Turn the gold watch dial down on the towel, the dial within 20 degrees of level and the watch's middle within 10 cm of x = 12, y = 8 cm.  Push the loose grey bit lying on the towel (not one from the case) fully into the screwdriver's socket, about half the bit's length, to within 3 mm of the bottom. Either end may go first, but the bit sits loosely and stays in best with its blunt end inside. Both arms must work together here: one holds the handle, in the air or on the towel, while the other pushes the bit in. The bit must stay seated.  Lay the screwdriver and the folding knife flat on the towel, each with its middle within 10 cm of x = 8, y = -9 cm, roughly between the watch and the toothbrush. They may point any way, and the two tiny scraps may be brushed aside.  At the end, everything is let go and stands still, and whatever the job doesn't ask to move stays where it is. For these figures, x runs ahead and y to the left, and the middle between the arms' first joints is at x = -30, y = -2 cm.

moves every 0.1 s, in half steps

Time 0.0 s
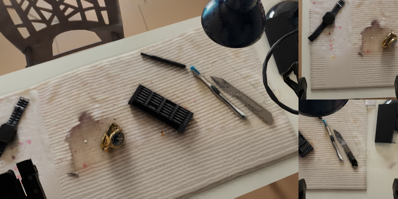C572 R574632310482589543593501536098 L446632259485590542593499536099

R499506502504498501460 L505510504497498497500
R499510502507496505460 L511520510494494494500
R497520503518492510460 L522542521486488486500
R494520506529488514478 L533562533480482480500
R492508510529488514487 L524556528481480483500
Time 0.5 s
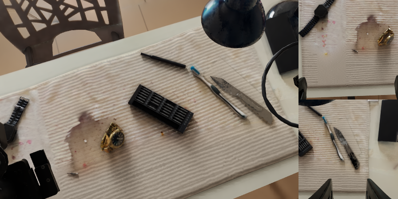C572 R574639308479587544593503537038 L450638262490593535592496538099

R487502519536484517500 L525558526480476480500
R484506528540482518500 L527558526480472480500
R486512522536482517500 L525554524481474483500
R483506524539480516500 L532562528478474479500
R484500528545478518500 L532564528476472479500
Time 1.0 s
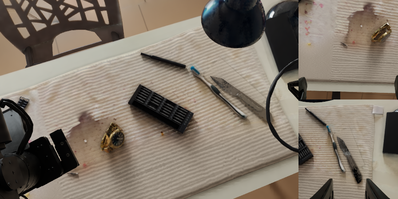C572 R574646309469577555590506543037 L456650268498598521586491550099

R485500524541480517500 L529556525480476480500
R483502524543480517500 L533560527478476479500
R481498525543478517500 L534556525480476480500
R482498521541480517500 L537550522480478480500
R484496522543478517500 L532540518483482481500
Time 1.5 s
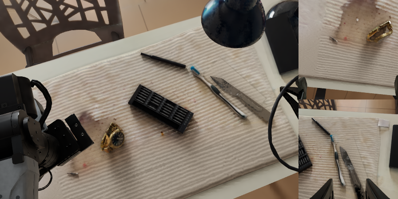C572 R573654310457564564586507550037 L461661274506600507579490561099

R484496522545478516500 L526528511488484485500
R485494518543480515500 L521518507491488488500
R484488516540480512500 L516508503494490492500
R486478516538482511500 L513506500494494492500
R486478514535484510500 L509502499496496494500
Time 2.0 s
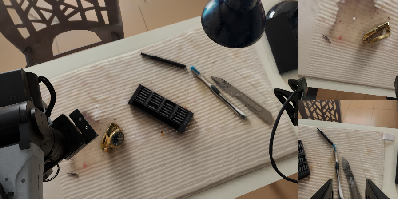C572 R572659312448549570582507557037 L463664276510599506575489565099

R488482511533484509500 L510502497496498494500
R488482509529486508500 L508502496496498494500
R491484507527488507500 L508502496496498494500
R491484507528488506500 L508500496495498496500
R492482506521490505500 L505498498
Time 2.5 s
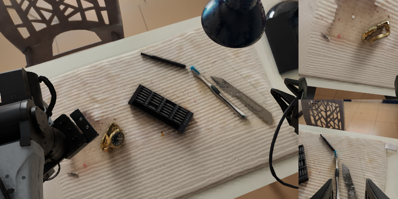C572 R571661313443539572579504561037 L463665276511599504574489566099

R494478504518492504500 L503496497
R494474504514494503500 L503496499
R495480502510494501500
R496486501508496503500
R496486501506496502500
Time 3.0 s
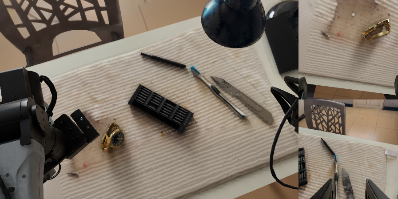C572 R571659314441535573578501563037 L464665276512599503574489567099

R498488499506496502500
R498494499
R500496500
hold
hold
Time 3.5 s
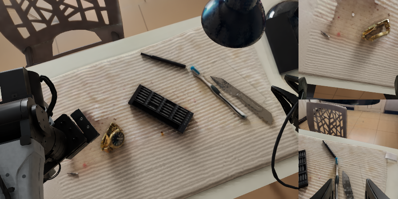C572 R570658314439533572577501564037 L464665276512599503574489567099

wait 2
R502512501495500496500 L503506503499498497500
R502524501492498493500 L508514507496496494500
R504554499484494486500 L519534517489490488500
R506578500478492477500 L530552528483486483500
R507594498474490472500 L537562534480482480500
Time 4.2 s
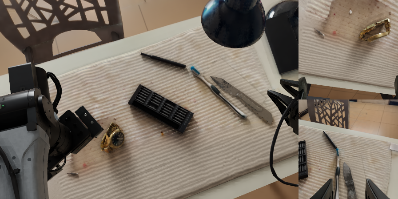C572 R571667314439542567575503566037 L467670278517598497571490570099

R509596499475488468500 L540564536478478477500
R509572499482490472500 L532548528485480482500
R506570500483488471500 L532546528486480480500
R508564503485488471500 L532544528486480480500
R505562504484488473500 L532542530485482482500
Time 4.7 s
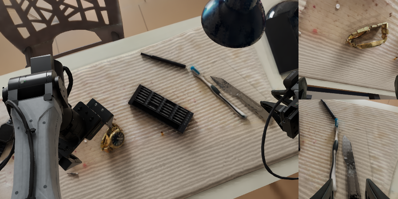C572 R572683313442559556571503570037 L472681284529595488561491578099

R508558503483490475500 L530540523485484482500
R506546502487490476500 L527532518486486485500
R506538502490490480500 L523524512490488486500
R504532501491492482500 L520520509491488488500
R504528501490492486500 L517518506491490490500
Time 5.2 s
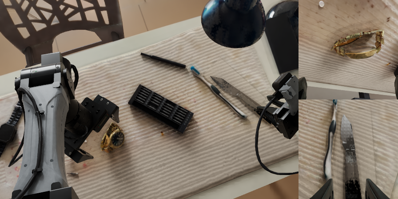C572 R573692313446569549568502573037 L476687288537592484555492583099

R502522501492494487500 L514516507493492491500
R501520503493494489500 L513516507492494493500
R500518500493494489500 L512516502492494493500
R502520501493494489500 L512514502492494493500
R501516503493494489500 L513512500492494493500
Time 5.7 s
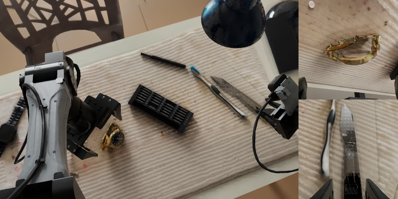C572 R574696313448573545567502574037 L478690290540590483552493585099

R501510503496494492500 L509510499494496494500
R499504502498496493500 L508506494494498494500
R497502501498496495500 L506504494495498496500
R497502501498496495500 L506504494495498496500
R497500501498496495500 L505504493495498496500
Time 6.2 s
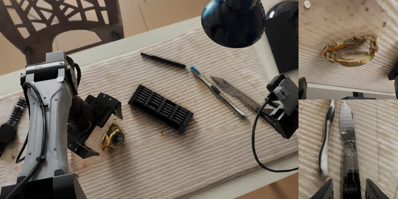C572 R574697313449574544567501575037 L478691290541589483551493586099

R497502501498496495500 L505504493495498496500
L505504493
R501504498 L503504492
R499504496 L503502492
R499502496 L500500494
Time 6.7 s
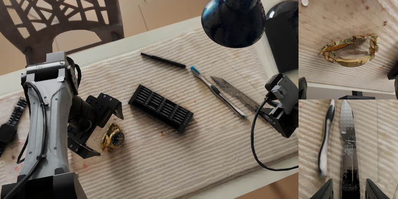C572 R574697313450575543565500576037 L479691290543589482551493586099

L500500494
L499500496
hold
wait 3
R495504507 L501512498
R489510513 L503520499496500501500
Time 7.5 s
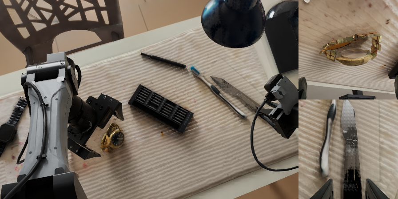C572 R573698313450576542565501576037 L479691289543588481551494586099

R484518520 L503536499494500500500
R484522526 L503546503491498501500
R487520529 L502546505493498502500
R493514527504504501500 L502536507
R498510523504506501500 L502528507
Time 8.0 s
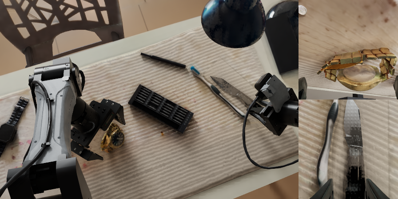C572 R570702315449576540563502578037 L480699289544586476549500587099

R502508518504506501500 L500522506501500503500
R501508515504504501500 L501524504499500502500
R500510511 L501526504
R499512508 L501524504499502502500
R500512506 L501520504
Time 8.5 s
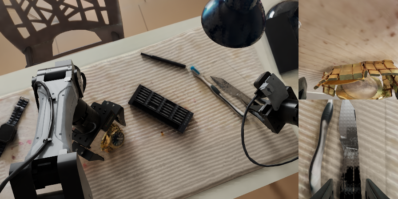C572 R570704317449576541564501577037 L480702289544586474549501587099

R501514504 L501518504499502502500
R501512503 L501514504
R500510500 L500510506
R501508498 L500504506
R501508496 L499502508
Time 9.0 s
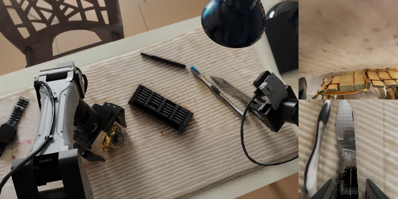C572 R570704318449575542563500577037 L480704288544585473549502587099

R499508496 L499502508
R500508494 L499502508
R500508494 L497502508
R500508494 L498500506
R501504496 L496500505
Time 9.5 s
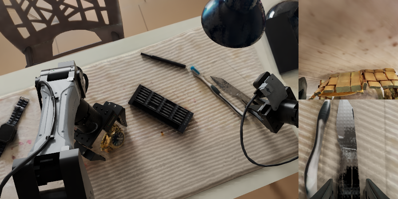C572 R570705317449575542564501576037 L480704289544586473549502587099

R501502498 L497500503
hold
hold
hold
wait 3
R500500500501500498493 L500500500500500500493
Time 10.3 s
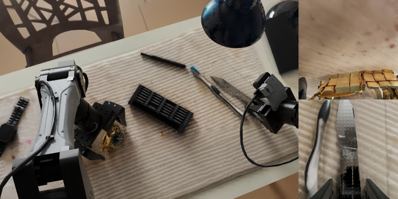C572 R570705317449575542565501576035 L480704289543586474550502587097

R500500500501500498493 L500500500500500500493
R500500500500500500486 L500500500500500500486
R500498500500500500486 L500500500500500500486
R500498500500500500486 L500500500500500500486
R500498500500500500486 L500500500500500500486
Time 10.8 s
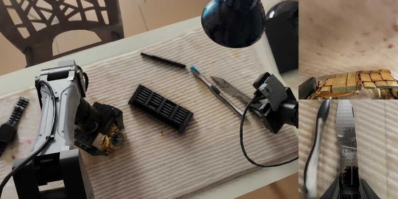C572 R570706317450575542565501576024 L480704289543586474550501587077

R498498499500500500493 L501500498500500500486
R500498500500500500493 L501500498500500500486
R500498500500500500493 L501500498500500500493
L501500498498500499493
L501500498498500499493
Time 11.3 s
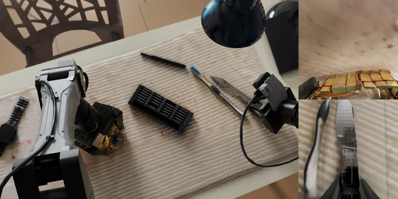C572 R570706317450575542565501576024 L480704289543586474550501587076

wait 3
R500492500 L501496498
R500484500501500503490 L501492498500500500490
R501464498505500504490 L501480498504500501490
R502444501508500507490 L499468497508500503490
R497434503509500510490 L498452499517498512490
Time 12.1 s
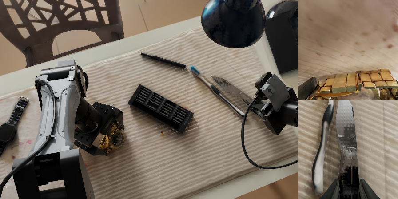C572 R570701316450575543565500576024 L480704289543587474550502587076

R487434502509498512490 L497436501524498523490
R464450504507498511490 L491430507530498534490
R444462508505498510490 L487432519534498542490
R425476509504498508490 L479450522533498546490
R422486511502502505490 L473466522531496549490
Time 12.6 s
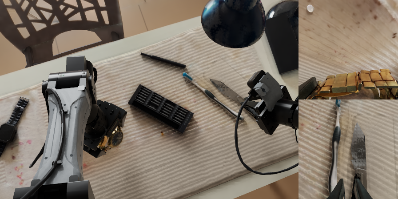C572 R560695314445572542562501579011 L480696289524596485550501586076

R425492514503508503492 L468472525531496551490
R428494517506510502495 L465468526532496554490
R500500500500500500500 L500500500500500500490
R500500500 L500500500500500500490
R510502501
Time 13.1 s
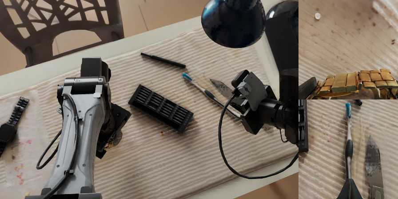C572 R553695314445572542562502578000 L479696289509599489551505586076

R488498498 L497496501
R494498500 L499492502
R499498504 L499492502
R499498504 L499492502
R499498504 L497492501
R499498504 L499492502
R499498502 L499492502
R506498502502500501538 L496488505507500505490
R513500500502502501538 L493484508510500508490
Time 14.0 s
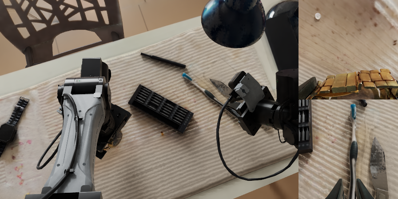C572 R551695313444572541561502579027 L479697289509599488551506586076

R532502499501506498523 L484472516519498519490
R549504494501510498500 L474458525527498531490
R565508489499512496500 L468454531535496540490
R568512482498512495500 L466456537537496545490
R564514480497508497500 L462470535536496549490
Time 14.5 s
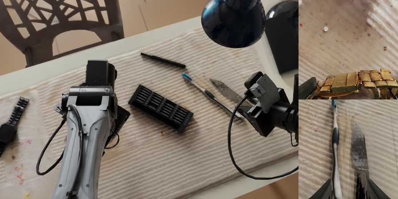C572 R562695313450573547569500573038 L476692291492600501551503586076

R559514478495508496500 L459480538535494551490
R543512479 L457484538536494553490
R528510480496500499500 L457480542539494556490
R512508483 L456476546541494557490
R505506485 L455470548544494556490
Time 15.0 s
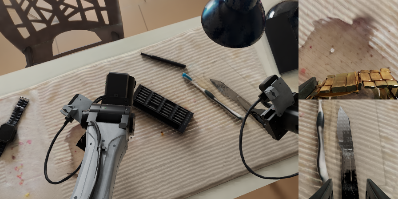C572 R570696312454575549572499569038 L472693292465593514551506586076

R500504487 L455466550546494557490
R500504487 L455464550546494557490
R500504489 L457460550548494557490
R500504489 L459458551548494557490
R501504492 L459456549548494557490
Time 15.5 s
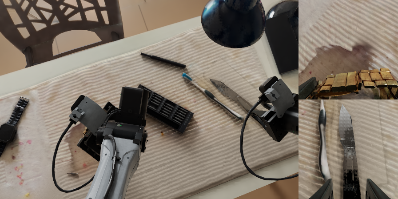C572 R570697311454575548571499570038 L466694296441575529550506587076

R500502494 L460454547547494559490
L465460545544494556490
L470468538540494555490
L478478532536494549490
L483486524533494546490
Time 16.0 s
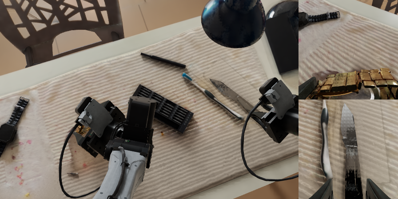C572 R570697311453575547571500571038 L463693299424551541550504587076

L488484521532494541490
L491484520533494539490
L491484518532494537490
L492486516532492535490
L493486513529492527490
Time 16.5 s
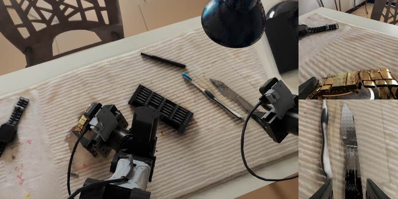C572 R570697311453575547571500571038 L462697301417531546551506586076

L496484511525492519490
L497484508523492512490
L498486506519492511490
L497496501516492508490
L499504497513492507490
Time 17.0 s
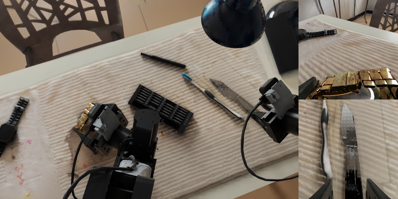C572 R570697311453575547571500571038 L462698302416524548550503587076

L497500497511492506490
L497496497511494506490
L499492497511494506490
L497492497509494505490
L498494495509492505490
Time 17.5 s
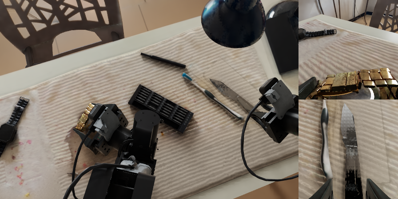C572 R570697311453575547571500571038 L462698302415523548550502587076

L498494495509492505490
L499494497508494503490
L500494500506496502490
L499492502
L501494503
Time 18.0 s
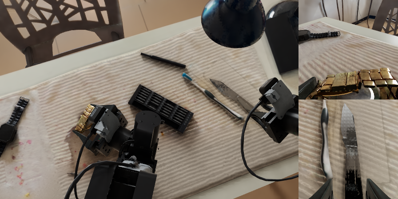C572 R570697311453575547571500571038 L461697302413520546547501588076

hold
hold
hold
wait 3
R498504506 L501500503501502498519
R496510511500498500500 L499500502500502500518
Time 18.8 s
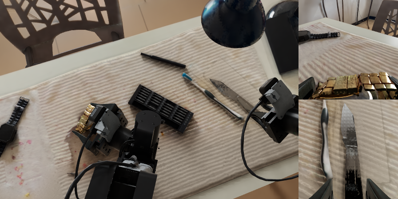C572 R570697311453575547571500571038 L461697302413519546547500588086

R491520520500494500500 L499500502500502500513
R487530529500492500500 L500500500
R488528534504492499500 L500496500
R485518535509492499500 L499492497
R488506534513492500500 L499472497496500499500
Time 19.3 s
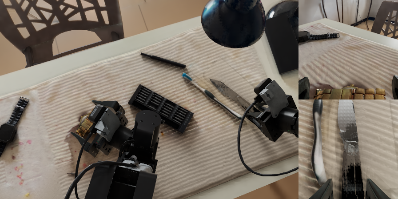C572 R569704312452577543570504571038 L461697302413519546547500588092

R490504528513494500500 L499454497
R492504523511494500500 L501442498497498490500
R492504516508494501500 L500442500497498484500
R490502509504494499500 L499458496493496476500
R492502506504496499500 L498476489489496473500
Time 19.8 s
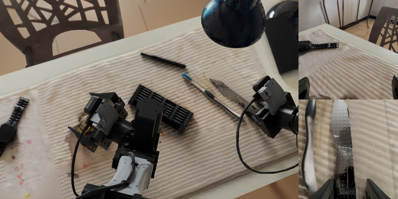C572 R569705315452575545570501572038 L462685303414524545545497589092

R490500503 L497498473483494464500
R490502503 L493508461481492459500
R490502503 L486514448479490452500
R493502502 L485516442478488448500
R497502501 L487516436478486443500
